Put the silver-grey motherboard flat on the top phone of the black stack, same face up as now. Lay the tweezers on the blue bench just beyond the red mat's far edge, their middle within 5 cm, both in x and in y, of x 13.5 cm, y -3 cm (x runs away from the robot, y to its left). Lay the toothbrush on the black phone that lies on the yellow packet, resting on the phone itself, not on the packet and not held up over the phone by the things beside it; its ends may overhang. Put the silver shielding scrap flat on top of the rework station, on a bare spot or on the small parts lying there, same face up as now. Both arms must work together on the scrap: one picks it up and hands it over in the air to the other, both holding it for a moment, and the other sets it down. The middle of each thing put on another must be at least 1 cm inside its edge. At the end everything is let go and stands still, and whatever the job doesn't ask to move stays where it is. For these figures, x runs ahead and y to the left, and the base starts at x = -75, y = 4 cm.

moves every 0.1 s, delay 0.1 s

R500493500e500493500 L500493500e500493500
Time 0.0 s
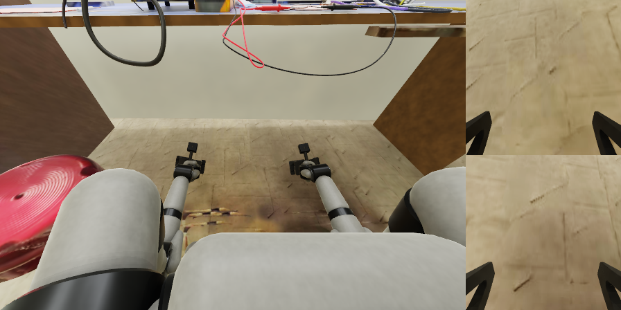C545 R584656384514567573598479501090e571601267 L443653387489564576597522496090e450602268

R499484501e500486501 L501489498e500486500
R499478501e500480501 L501483498e500480500
R499476501e500478501 L501481499e500478500
R500477501e500478501 L502480499e500478500
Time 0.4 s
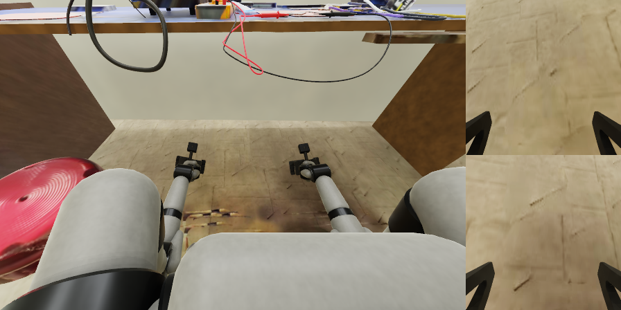C546 R588651389512567573598479503090e578597271 L447648388487564576598522498090e457597270

R500477501e500478500 L501479499e500478500
R500477501e500478500 L501479499e500478500
R500477500e500477500 L501480499e501478500
R500477500e500477500 L501480499e501478500
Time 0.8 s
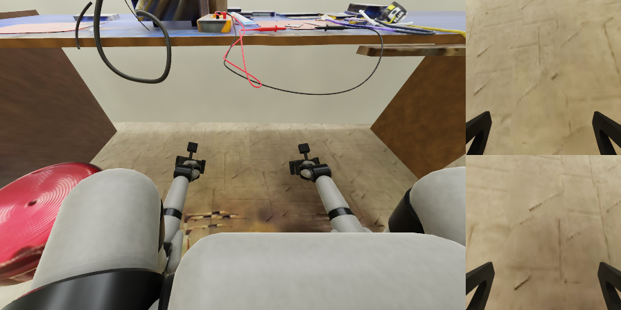C546 R586662383513567573598479502090e575607265 L446659384488564576597522497090e454608265

R500477500e500477500 L501480498e500478500
R499477501e500478500 L502480499e500478500
R499477501e500478500 L501480499e500478500
R500477500e500478500 L501480499e500478500
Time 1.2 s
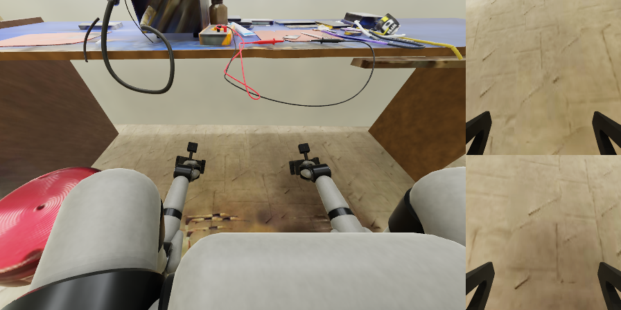C546 R586657383513567573598479502090e575603265 L445654382487564576598522497090e454604264

R500477500e500478500 L501480499e500478500
R500477500e500477500 L501480499e500478500
R500477501e500477500 L501479499e500478500
R500477501e499477500 L501479499e500478500
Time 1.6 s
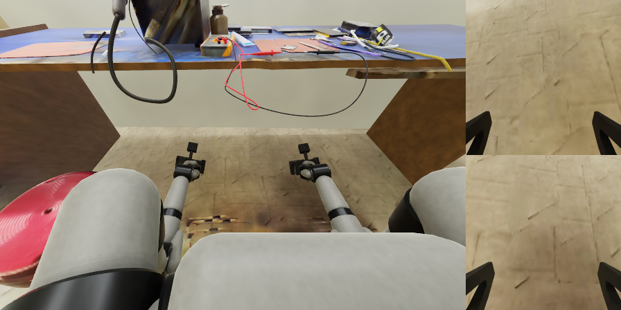C546 R588659380513567573598479502090e577605263 L448656381488564576597522497090e456606263

R499477501e499478500 L501479499e500478500
R499477500e500477500 L501480499e500478500
R499477500e500477500 L501480499e500478500
R500477500e500477500 L502480499e500478500
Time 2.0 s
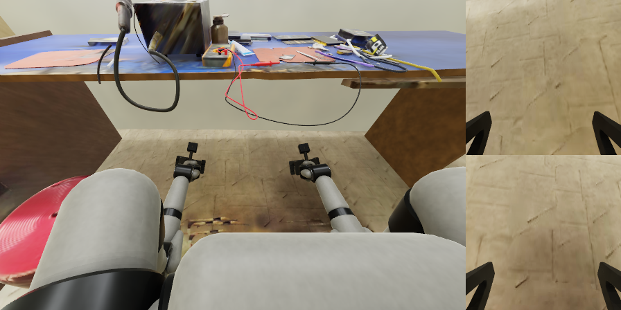C546 R586658384514567573598479501090e574604267 L445655386489564576597522496090e453605268

R500477501e500478500 L502479499e500478500
R500477501e500478500 L501479499e500478500
R500477500e500478500 L500480499e500478500
R499478500e500477500 L501480499e500478500
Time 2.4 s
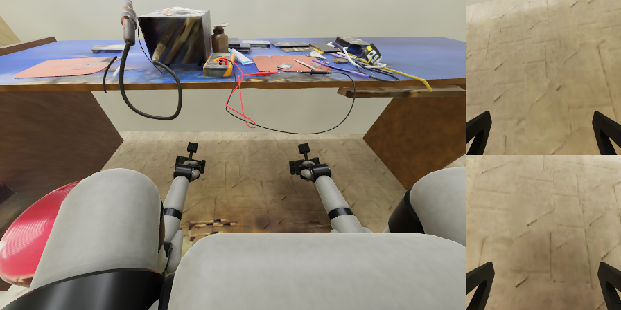C546 R588656386513567573598479502090e577602269 L448653387488564576597522497090e457602268

R499478500e500477500 L501480499e500478500
R500477500e500477500 L501479499e500478500
R500477500e499478500 L501479499e500478500
R500477500e499478500 L501480499e500478500
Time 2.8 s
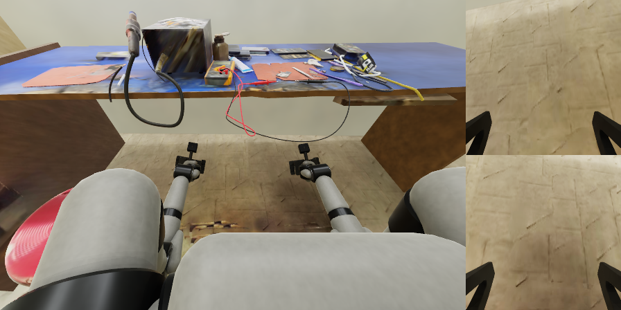C546 R588658384513567573598479501090e576604266 L447655385488564576597522496090e455604266

R499477501e500477501 L501480499e500478500
R499477501e500477501 L501479499e500478500
R500477500e500477500 L501479499e500478500
R500477500e500478500 L502480499e500478500
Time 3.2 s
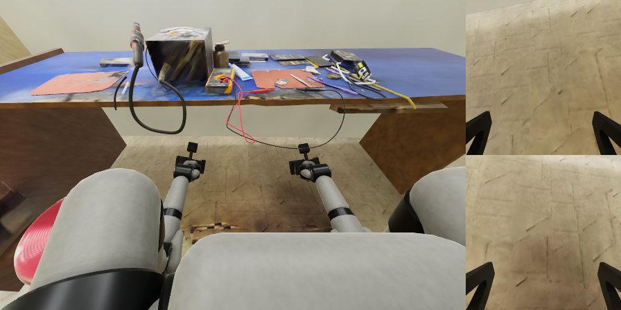C547 R585657384513567573598479502090e574603267 L445654385488564576597522497090e453603266

R500480500e500480500 L501483499e500481500
R500487500e500487500 L501489499e500488500
R499494500e500494500 L501495499e500494500
R499497501e499498500 L501500498e500498499
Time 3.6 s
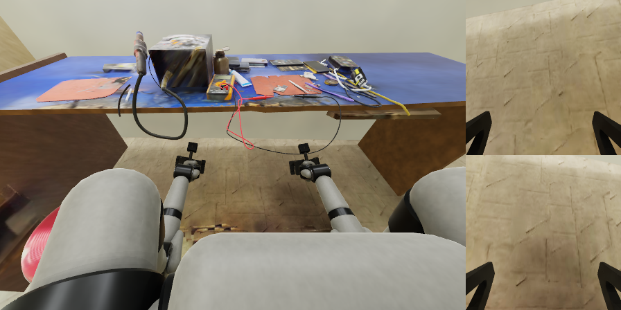C546 R588656385513567573598479501090e576602268 L447653387488564576597522496090e455603268

R500498501e499499501 L501502499e500499499
Re500499500 L501502498e500499500
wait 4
R497500487496494499460 L507501486497507500471
R494501474492487497460 L514501473494513501471
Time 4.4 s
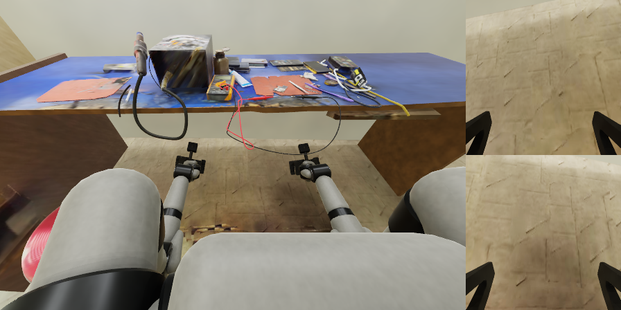C546 R587656385513568573598479502083e577602267 L448653386489564576597522495084e454603267

R497501479494490497460 L510504476494510501483
R498506476492490498475 L509507474494510501500
R493505471490486498490 L514505469493514500500
R493502479493489498500 L510504475495511500500
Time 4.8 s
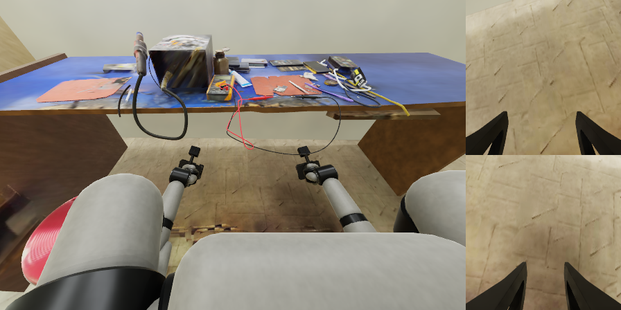C546 R586656377505574567595477519031e584601262 L452653377500569573595523478060e448602261

R498503477493490497500 L508507474494510501500
R493504471491486498500 L514504469493514501500
R493503477493489499500 L511503476494510501500
R499503477493490498500 L508505475494510501500
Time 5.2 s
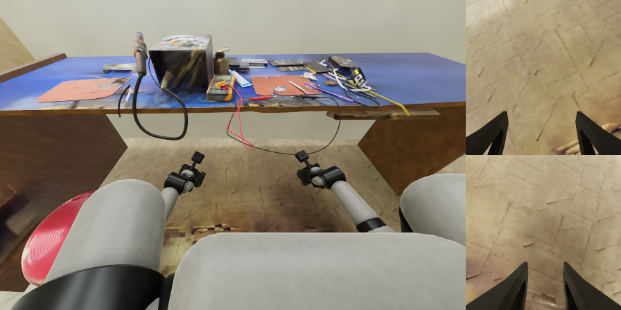C546 R584657368497580560590476536030e593597257 L457654368511574567590522462060e440599254

R493503471491487498500 L514504469493514500500
R492502477493490498500 L511503474494511501500
R497504476492490497500 L510505474494510501500
R492503471490486498500 L515504469493513501500
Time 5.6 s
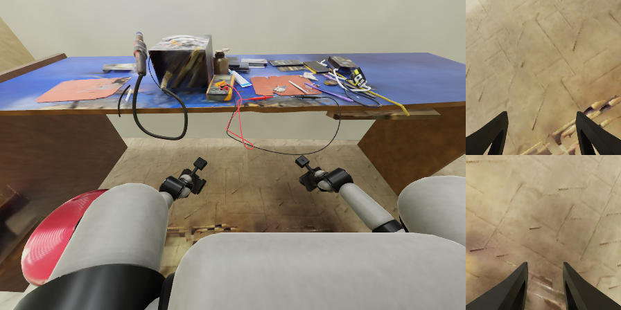C546 R583658360492585551583477550030e601592255 L460655359519578559583520448060e433595250

R494501478493489499500 L511503475494511501500
R498501478493490498500 L510504475494511501500
R494502471491486498500 L513502470493514500500
R494501478493489498500 L511502476495510500500
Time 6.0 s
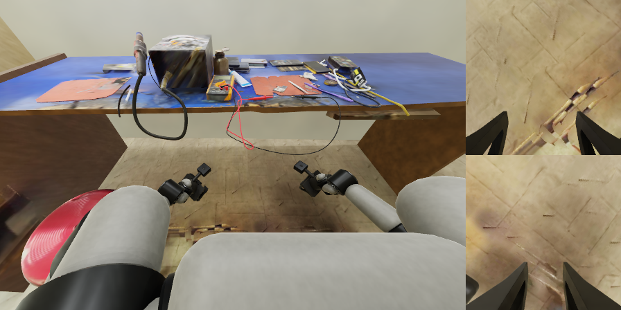C546 R580659350487591540574482565030e607586253 L465656349526583549573516434060e427591248

R498500480494490497500 L511502476495511500500
R494501473492486497500 L517501470494514500500
R492499467490482497500 L521500465492518501500
R498496470490483496500 L520500466492517501500
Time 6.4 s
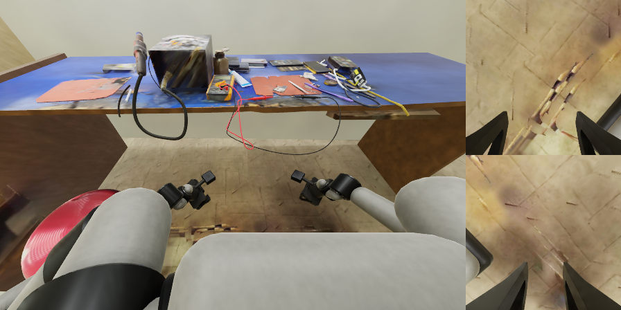C546 R577661339483595526561490579030e612578253 L470657338533587537560510421060e422585247

R499492472490483496500 L520497470493517501500
R499491472491483496500 L521493475494518501500e488477516
R501490476494483496500 L524492476496517502500e491479517
R501489478497484495500 L523489479499516504500
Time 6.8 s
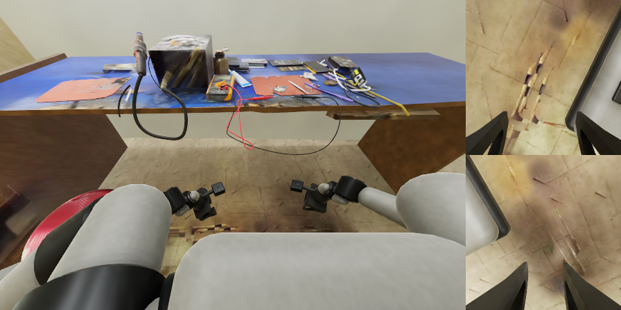C546 R576659326483598509541499591030e618568255 L480658324539590518540501408060e417578250

R501491484499488496500 L519490486500511503500
R501490485499488497500e507473504 L521491484499510503500
R503489483500486496500e507468504 L524490483500512504500
R504487487501487496500 L528488483500512503500e503492516
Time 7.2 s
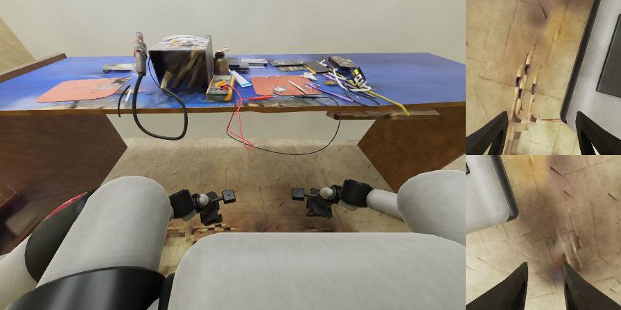C546 R576656318487599503524501597030e621559255 L488655316536593510523501403060e417575254

R505486490502487496500 L527486489501511503500e505492521
R504487486500486496500 L526485494502511504500
R503487484499487496500 L525486494501510504500
R504486485500487496500 L529487490500511503500
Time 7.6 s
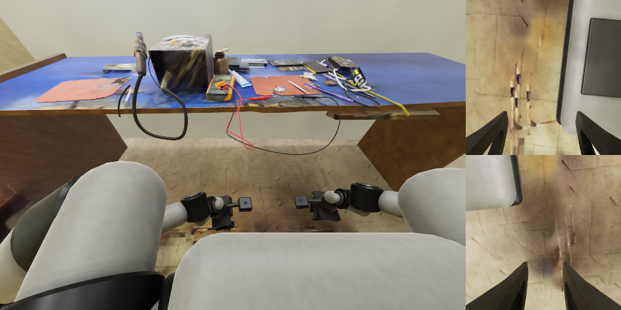C546 R578652313492600502506498600030e623549256 L500650309534594504506502400060e419573261

R504486484500487496500 L529487490500511504500
R504487485500488497500 L527487492501510503500e514495529
R503491491500492498500 L517490498501506502500e509492523
R503492493500493498500 L511492502502505502500
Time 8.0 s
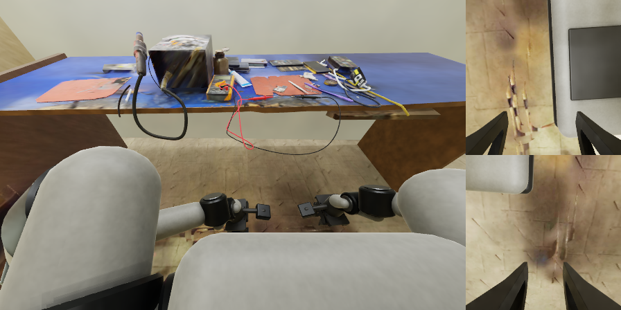C546 R579647307496600500490499600030e623540256 L511646303531595498491500400060e424574269

R501493493500493498500 L511494499501505503500
R500492492500494498500 L515494493500506502500
R501493494500495499500 L512494497500504501500
R500493498501495499500 L507495499500503501500
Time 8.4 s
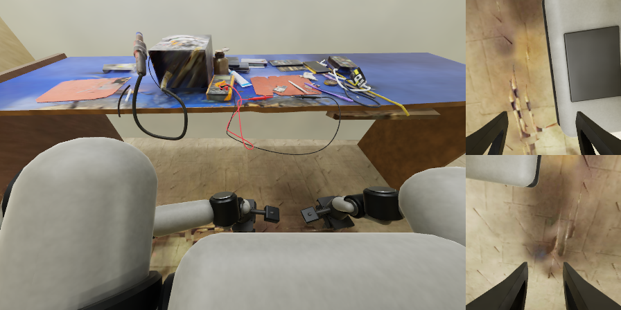C546 R580646304498600500483500598030e623535255 L516644302528596497485501401060e427573274

R501494499501496499500 L505497497500503502500e506494512
R499495497500496500500 L506497497500503502500e506494512
R499495498500496500500 L506497500
R500495497500497499500 L506496500501502501500
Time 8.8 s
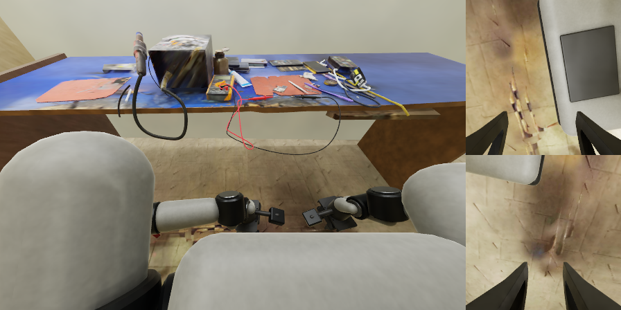C546 R580644303499600500478500597030e623532255 L518643301527596495480501402060e429572278

R499495497500497499500 L505498497
R499496499 L502499499
R499497501e495495498
R499498500e496496498 L498500500
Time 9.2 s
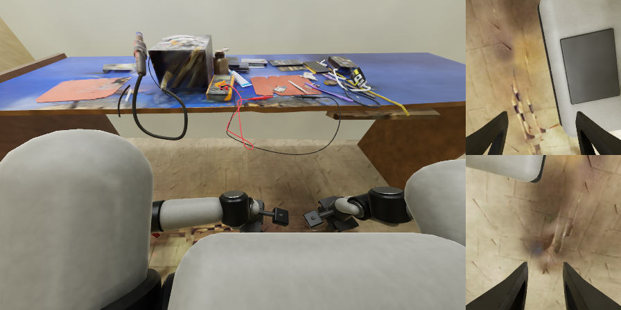C546 R581643302500600500475500597030e622531255 L520642300527596495479501402060e431572279

R501497506
R500494512503499500500
R500498506
hold
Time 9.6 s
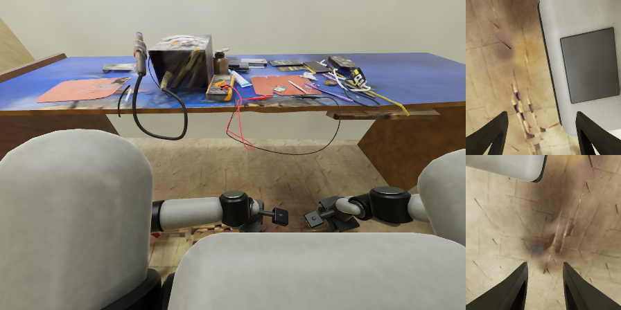C546 R581643302501600500475500597030e622530254 L520642300526596495479501402060e431572279

hold
hold
hold
hold
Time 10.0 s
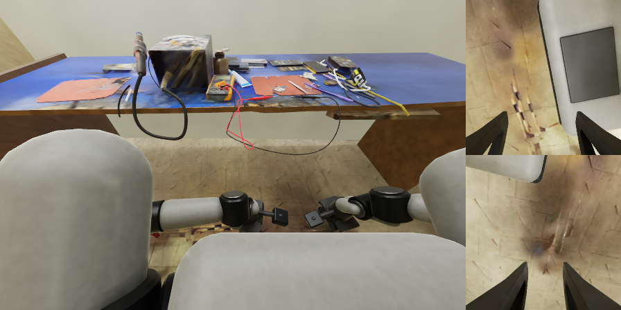C546 R581643302500600500475500597030e621530254 L520642300526596495479501402060e431572279

hold
hold
R500492500e500492500 L500493500e500492501
R500485500e500485500 L500486501e500485501
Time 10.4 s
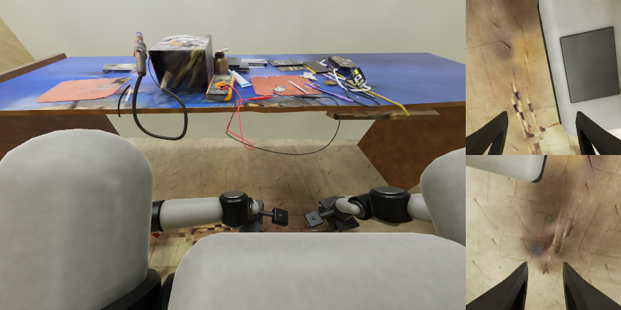C546 R581643302500600500475500597030e621529254 L520642300526597495479501402060e431571279

R500480501e500480500 L501480501e500480499
R498478498e500478501 L502477501e501477498
R498478499e501478501 L502477501e501477497
R498477499e501477502 L502477500e501475496
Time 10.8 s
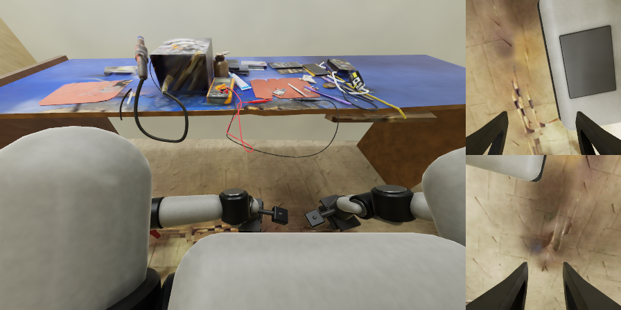C546 R580640302500600501473500596030e621527254 L518639299525597496480501402060e430569278

R498476499e500476501 L502477499e501476496
R499476500e500476501 L503476499e501476498
R501477502e500477501 L503477501e501477498
R498477498e500477501 L502476500e501475497
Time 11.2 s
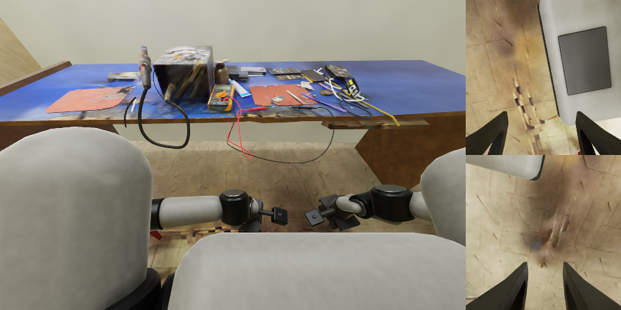C545 R579637305500600501474499597030e620524256 L518637303524597495479501402060e430566283

R498476499e500476501 L503476499e501476497
R499477501e500478501 L502477501e501477497
R498477498e500476501 L502476500e501476496
R499477499e500476501 L502476500e501476497
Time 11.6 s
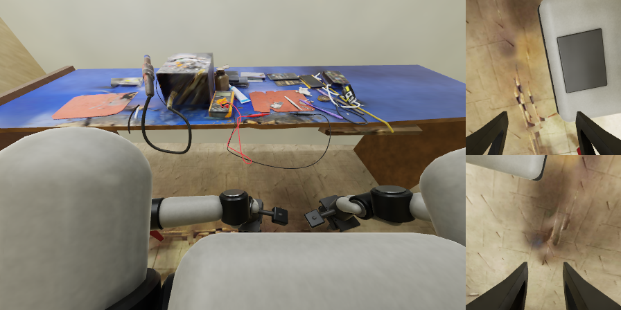C546 R579644304500600501473500596030e620531256 L518644302525597495480501402060e430573281

R500477501e500477501 L502477501e501476497
R498477498e501476502 L502477500e501475496
R499477498e500476501 L502477499e501475497
R500478498e500477501 L502476499e500476498
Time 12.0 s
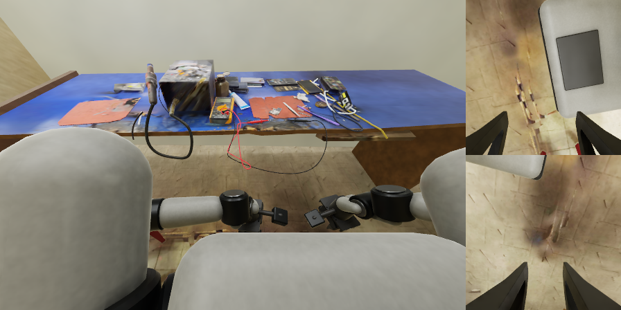C546 R580642302500600501473499596030e621529254 L519642299524597495480500402060e431571278

R501478500e500478501 L502477501e500477497
R499478499e500477501 L503476500e500476496
R500477499e500477501 L503476499e500476497
R502478501e500477501 L503477501e500476497
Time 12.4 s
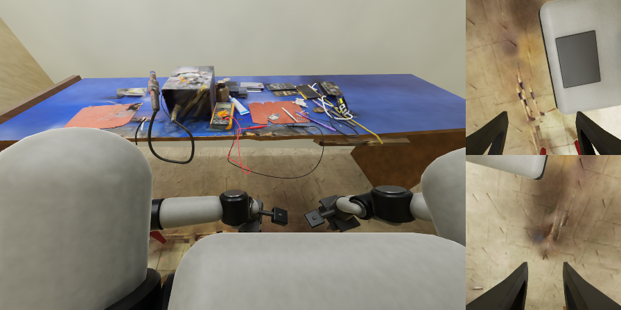C546 R580636300500600501473499596030e621523252 L518636298525597496480501402060e430566277

R500479498e501477501 L502476500e500475496
R500477500e500476501 L502476499e500475497
R499477499e500477501 L503476499e500476498
R500478501e501478501 L502477501e500477498
